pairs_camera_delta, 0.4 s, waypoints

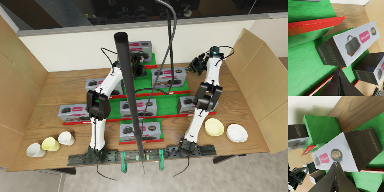R 287 -183 985, -59 0 81, 60 66 44, 0. L 12 -150 982, 67 4 74, 74 -2 -67, 0. Camera 972, -3 -54 -84

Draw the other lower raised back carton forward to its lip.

R: position x=+23 y=+6 z=+12 rotation rx=+1.0 ry=-1.1 rz=-0.6 | L: position x=+8 y=-9 z=+12 rotation rx=+2.9 ry=-1.5 rz=+1.4
